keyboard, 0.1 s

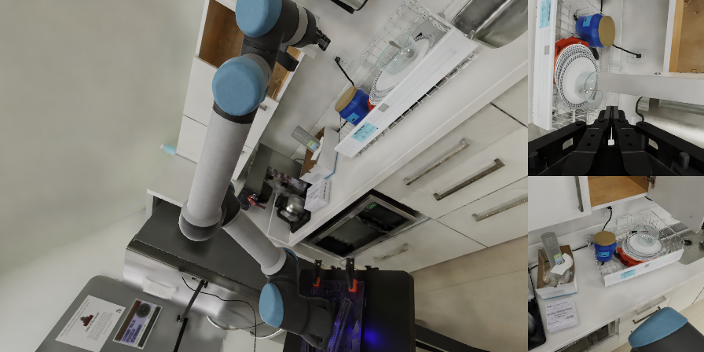R 206 66 675, 30 50 81, 18 -87 46, 1. Camera 551, -31 16 94, 45 89 0

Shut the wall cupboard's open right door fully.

> a4 r2 w4 x1
